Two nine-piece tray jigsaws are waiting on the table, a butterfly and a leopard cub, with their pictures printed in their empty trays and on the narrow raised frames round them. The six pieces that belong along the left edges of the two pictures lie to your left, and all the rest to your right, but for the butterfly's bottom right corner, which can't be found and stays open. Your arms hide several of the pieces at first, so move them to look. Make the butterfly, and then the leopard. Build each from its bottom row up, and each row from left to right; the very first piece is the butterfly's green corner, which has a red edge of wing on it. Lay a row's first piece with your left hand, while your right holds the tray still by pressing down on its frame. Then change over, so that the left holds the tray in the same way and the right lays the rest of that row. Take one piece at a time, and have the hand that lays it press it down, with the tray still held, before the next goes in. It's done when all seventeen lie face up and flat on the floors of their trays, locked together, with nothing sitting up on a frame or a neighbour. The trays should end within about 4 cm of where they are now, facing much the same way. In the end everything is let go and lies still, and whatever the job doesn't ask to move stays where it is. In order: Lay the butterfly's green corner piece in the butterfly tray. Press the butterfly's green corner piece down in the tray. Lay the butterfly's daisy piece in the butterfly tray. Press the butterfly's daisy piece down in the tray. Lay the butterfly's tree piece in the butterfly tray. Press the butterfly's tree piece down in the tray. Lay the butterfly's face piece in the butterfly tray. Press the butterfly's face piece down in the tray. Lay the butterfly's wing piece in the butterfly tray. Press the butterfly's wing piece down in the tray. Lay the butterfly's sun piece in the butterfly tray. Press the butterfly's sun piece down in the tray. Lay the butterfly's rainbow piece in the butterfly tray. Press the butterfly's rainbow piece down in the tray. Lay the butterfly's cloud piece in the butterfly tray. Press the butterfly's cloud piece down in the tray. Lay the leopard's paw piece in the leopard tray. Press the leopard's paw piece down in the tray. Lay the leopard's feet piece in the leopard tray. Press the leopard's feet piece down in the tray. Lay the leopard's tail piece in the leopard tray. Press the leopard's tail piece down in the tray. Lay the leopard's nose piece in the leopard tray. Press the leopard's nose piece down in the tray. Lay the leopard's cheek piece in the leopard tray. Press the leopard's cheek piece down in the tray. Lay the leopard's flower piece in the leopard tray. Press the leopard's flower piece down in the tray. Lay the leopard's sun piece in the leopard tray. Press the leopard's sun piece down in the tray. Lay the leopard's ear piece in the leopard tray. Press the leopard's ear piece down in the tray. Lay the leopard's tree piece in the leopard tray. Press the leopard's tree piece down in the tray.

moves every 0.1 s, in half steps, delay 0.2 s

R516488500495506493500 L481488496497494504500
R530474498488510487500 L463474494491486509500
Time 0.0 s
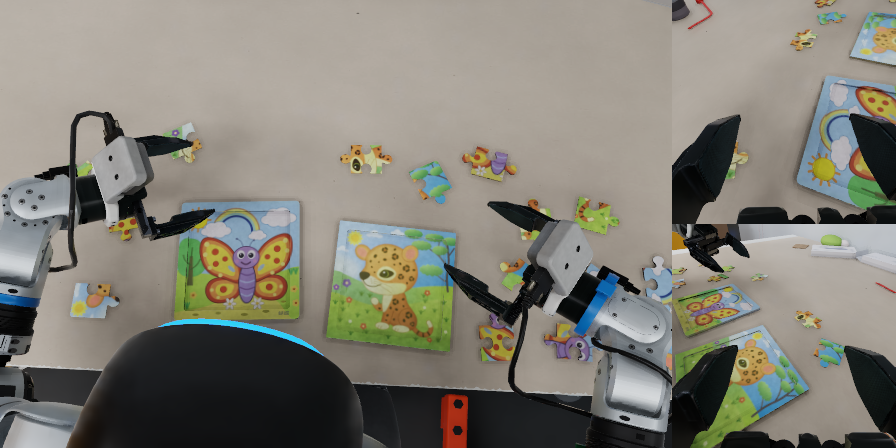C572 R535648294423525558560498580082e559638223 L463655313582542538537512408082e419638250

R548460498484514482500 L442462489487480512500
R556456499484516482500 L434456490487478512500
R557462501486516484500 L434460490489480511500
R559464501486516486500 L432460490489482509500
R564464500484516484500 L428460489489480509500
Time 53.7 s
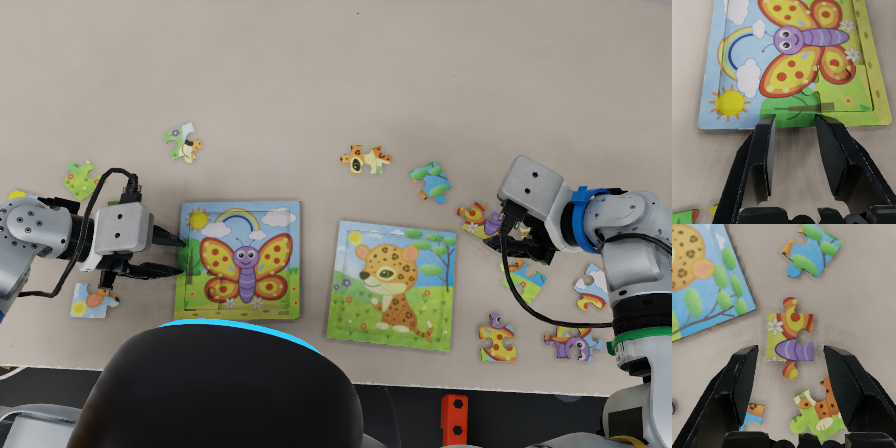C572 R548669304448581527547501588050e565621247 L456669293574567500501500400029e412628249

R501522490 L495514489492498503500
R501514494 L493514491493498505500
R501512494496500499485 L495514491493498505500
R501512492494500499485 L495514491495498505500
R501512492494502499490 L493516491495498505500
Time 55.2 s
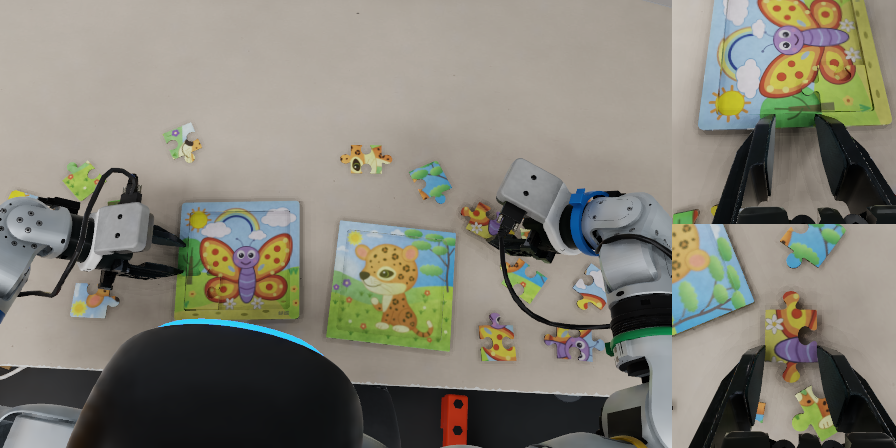C572 R549669303450583525548502588039e565621247 L456669293574567500500500400029e412628249

R499490504 L495514489493498505500
R499490504 L495514491494498503500
R499490504 L495514491494496503500
R499492504 L493514491493496505500
R498494502 L495514491493498505500
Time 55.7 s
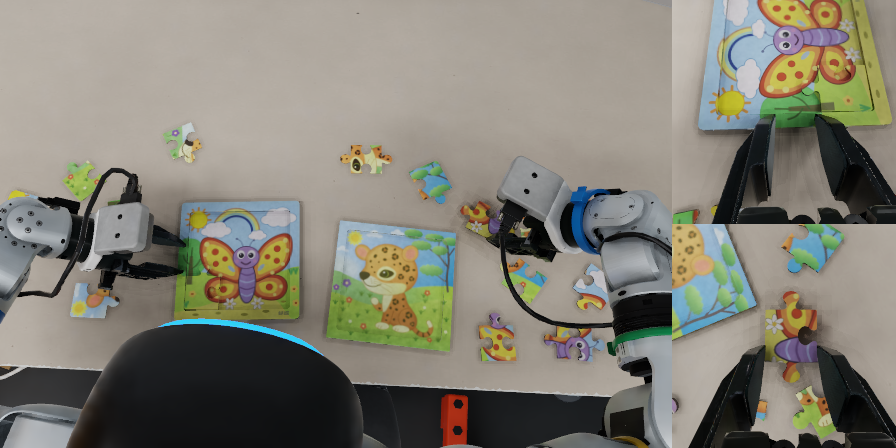C572 R549668303450583525548502588039e565621247 L456669293574567500500500400029e412628249

R498496502 L493514491493496505500
L493516491492498503500
L493516491494498503500
L493514489494498503500
L495514489495498505500
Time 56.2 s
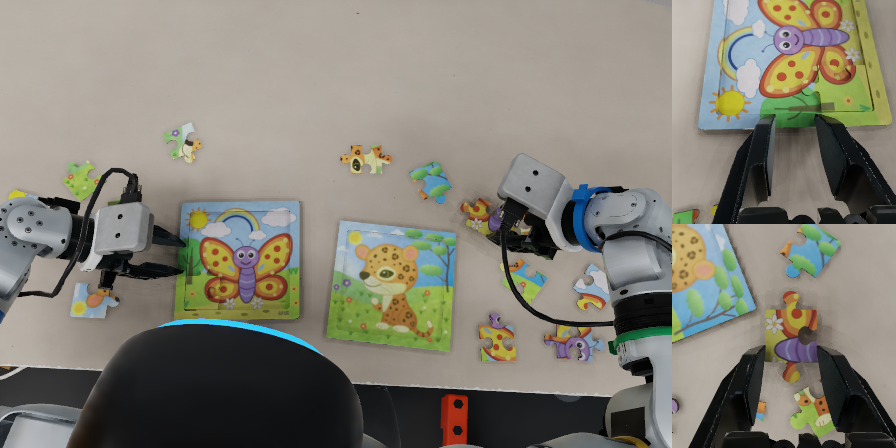C572 R548667304450582526548501588039e565620247 L456669293574567500500500400029e412628249

L495514491495498505500
R477488493502494500500 L493514491493496505500
R452474486502488500500 L493514491493496505500
R429476481500486500500 L493514491493496505500
R421486478498486500500 L493514491492498503500
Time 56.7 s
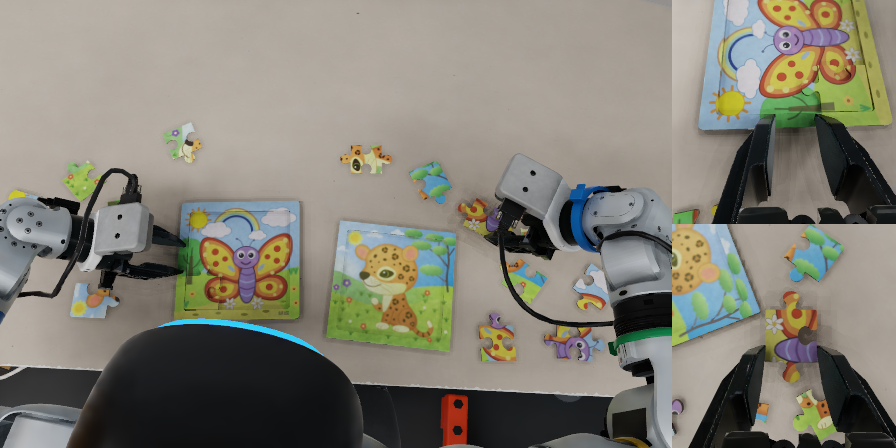C572 R546666303449582525546501589039e565620247 L456669293574567500500500400029e412628249

R416492476500486500500 L493516491492498503500
R439496479500490500500 L493514491492498503500
R439500479500490500500 L495514491494498503500
R433502480500488500500 L495514491494498503500
R418502476498484500500 L495514491495498505500
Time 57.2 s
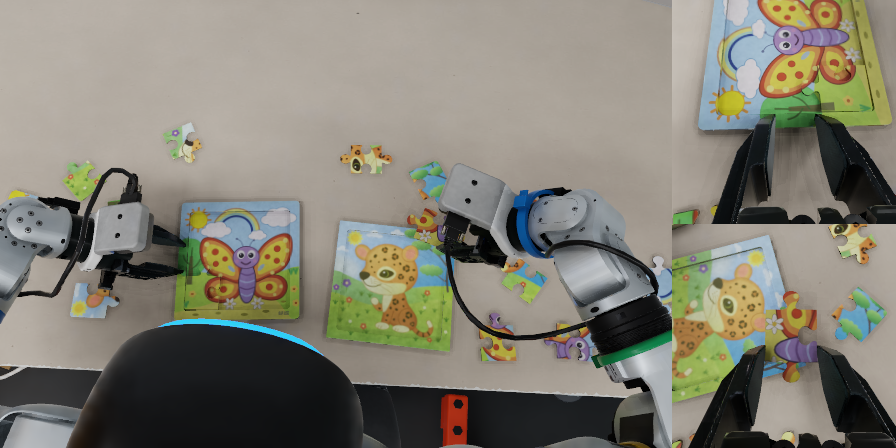C572 R531663299446582521536501593039e566619246 L456669293574567500500500400029e412628249

R437504480498488500500 L495514489493498505500
R439506477498490498500 L495514489493498505500
R435508476498490498500 L493516491493496505500
R420506472498486498500 L493516491492496503500
R441508477498490498500 L493516491494498503500
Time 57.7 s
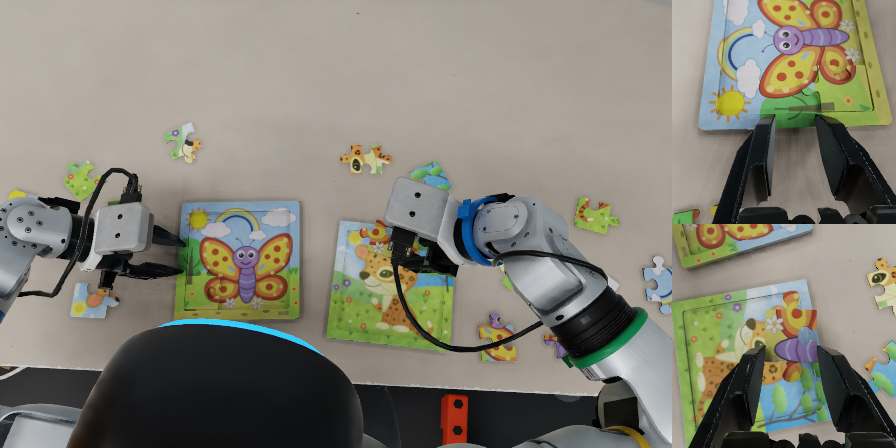C572 R516662295444581516528500596039e564621250 L456669293574567500500500400029e412628249

R443508477498490498500 L493514491494498503500
R437508478498488498500 L495514489494498503500
R420506474498486498500 L495514489493498505500
R443508477498490496500 L495514491493498505500
R445508477498490496500 L493514491493496505500
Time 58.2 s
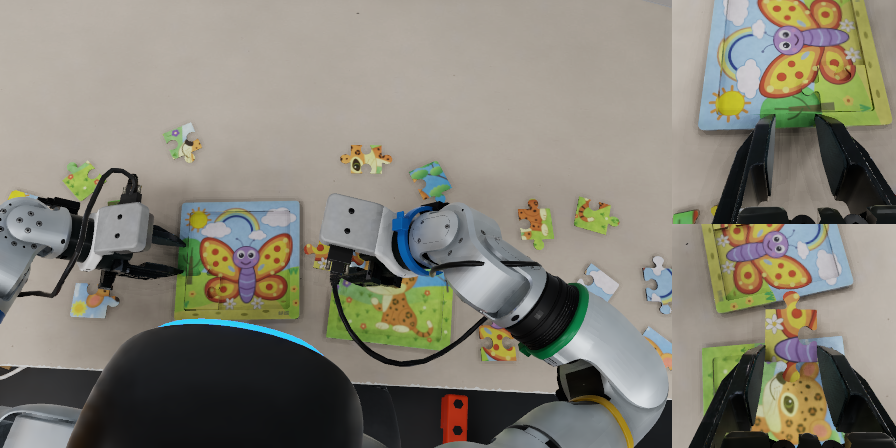C572 R500662291442581510518500598039e558625258 L456669293574567500500500400029e412628249

R439508477500488496500 L493516491493496505500
R424506473500486498500 L493514491493496505500
R445508479500490496500 L493514491494498503500
R456514483500490496500 L493516491494498503500
R464520488500490498500 L493514491494498503500
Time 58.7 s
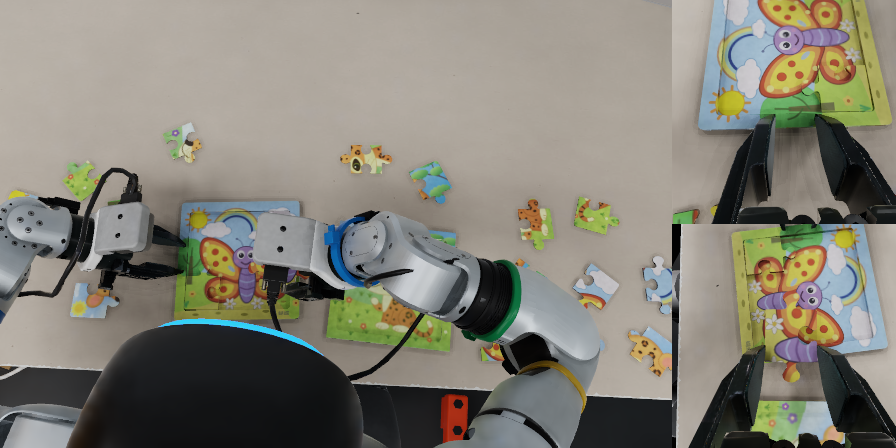C572 R485662286442581505509501600039e547630266 L456669293574567500500500400029e412628249

R462522489500490498500 L495514489492498503500
R469518492502492498500 L495514489493498505500
R473514493502494498500 L495514491493498505500
R481512496 L493514491493496505500
R484512498502494500500 L493516491493496505500
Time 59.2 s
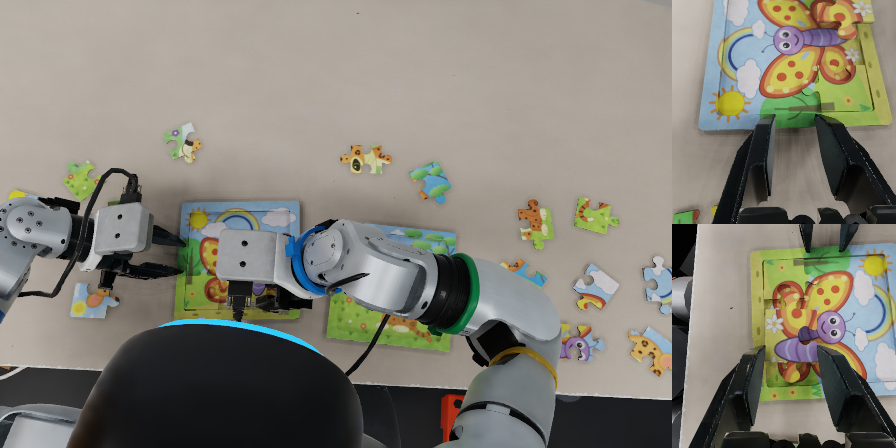C572 R477664283442582500502502600039e541632269 L456669293574567500500500400029e412628249

R486514498502494500500 L493516491494496503500
R485514496502492500500 L493514491494498503500
R485514494500494500500 L493514491494498503500
R485512494500494500500 L495514489493498505500
R490508497 L495514491493498505500
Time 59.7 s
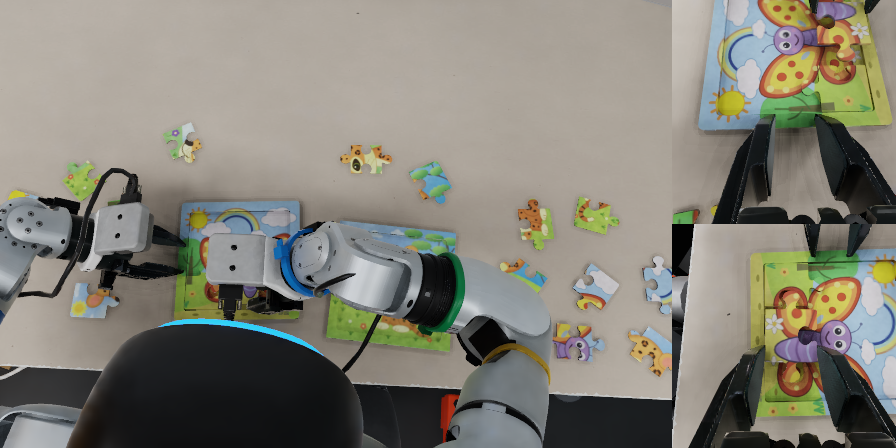C572 R475667283443582499500501600039e539632269 L456669293574567500500500400029e412628249

R494506497 L495514491493498505500
R496502497 L493516491493496505500
R496502497 L493516491494496503500
R496502497 L493516491494498503500
R494502497 L493514491494498503500
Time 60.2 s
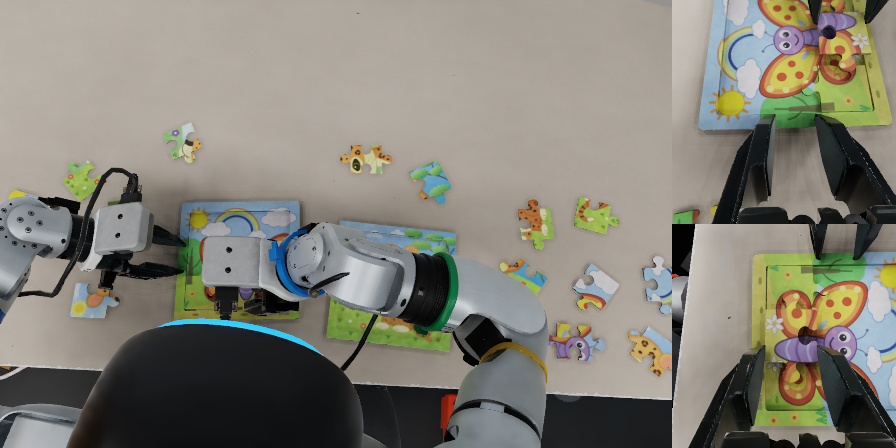C572 R474668282443582498498502600039e538632270 L456669293574567500500500400029e412628249

R496502499 L495514489493498505500
L495514491493498505500
L493514489493498505500
L493516491493496505500
L493514491492498503500
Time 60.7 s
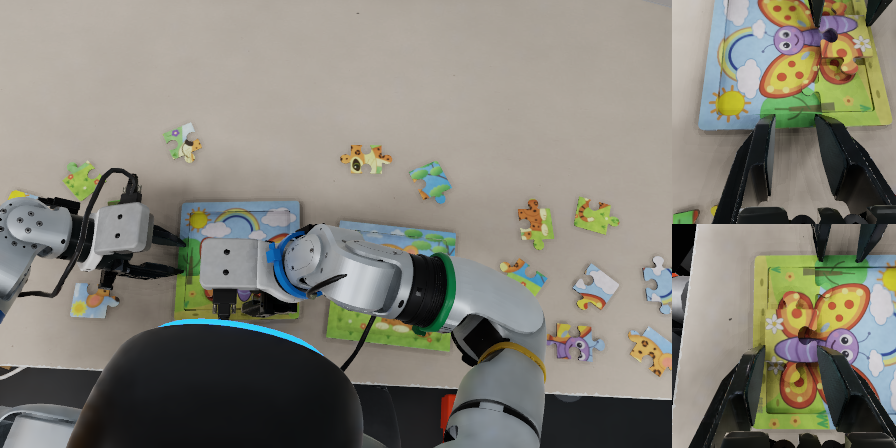C572 R473668282443582498497501600039e538632270 L456669293574567500500500400029e412628249

L493514491493498505500
L493514489492498503500
R500496500 L495514491494498503500
R500494502 L495514491494498503500
R500500502 L495514491495498505500
R500508500 L495514491495498505500
R500512500 L495514489493498505500
R500512498 L493516489493496505500
R500506500 L493516491493496505500
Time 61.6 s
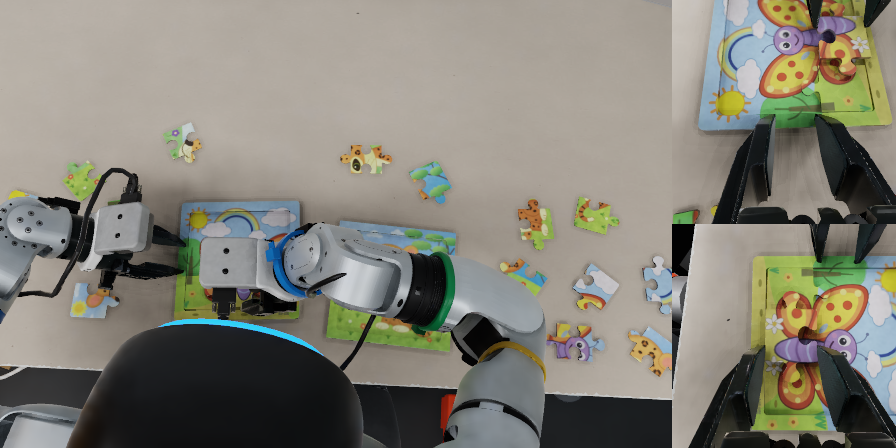C572 R473668282443582498497501600039e538632270 L456669293574567500500500400029e412628249

L493514491494498503500
L493514491494498503500
L493514489494498503500
L495514491492498503500
L495514491492498503500
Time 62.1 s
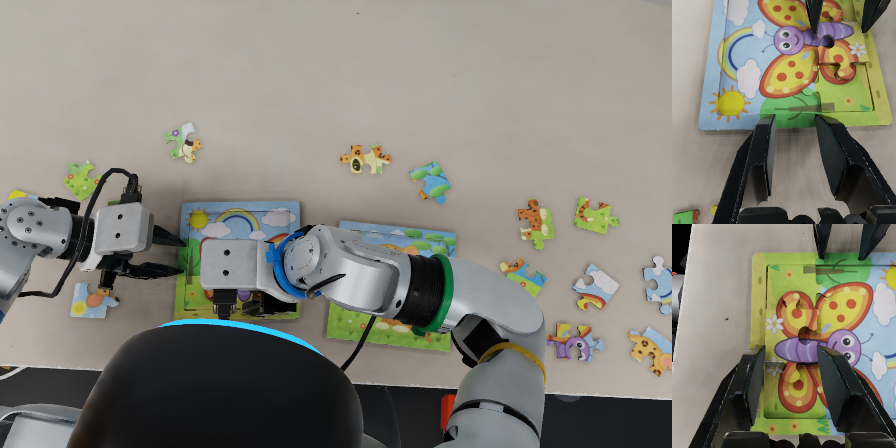C572 R473669282443582497497501600039e538633269 L456669293574567500500500400029e412628249

L495514489492498503500
L495514491494498503500
L495514491495498505500
L495514491494498503500
L495514489492498503500
L493514491493496505500
L495514489492498503500
R502500500 L493514491492496503500
R504500501 L493516491493496505500
L495514491494498503500
L495514489492498503500
